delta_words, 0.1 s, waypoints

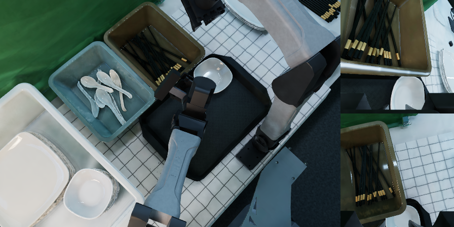R 90 559 411, -20 93 32, 86 1 51, 39. L 96 699 281, -4 60 80, 56 -65 51, 29. Camera 778, 1 97 26, 100 -1 0

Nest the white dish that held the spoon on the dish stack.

R right 0 tipaway 0 close 1 L right 1 down 2 away 1 tipnear 1 open 1
